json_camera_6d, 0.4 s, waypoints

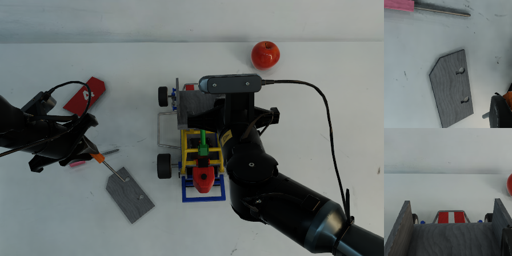R 61 -57 558, -5 -56 83, 100 -5 2, 5. L -200 45 613, 37 26 89, 78 -61 -15, 11. Camera 684, 0 -53 -85
{"right": {"position": [0.061, -0.057, 0.558], "rotation": [-0.026, -0.826, -0.563, 0.999, -0.048, 0.024], "gripper": 0.005}, "left": {"position": [-0.200, 0.045, 0.613], "rotation": [-0.502, -0.752, 0.428, 0.780, -0.607, -0.151], "gripper": 0.011}}

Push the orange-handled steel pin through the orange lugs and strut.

{"right": {"position": [0.062, -0.057, 0.558], "rotation": [-0.025, -0.826, -0.564, 0.999, -0.047, 0.024], "gripper": 0.000}, "left": {"position": [-0.169, 0.022, 0.598], "rotation": [-0.729, -0.388, 0.564, 0.407, -0.908, -0.097], "gripper": 0.000}}
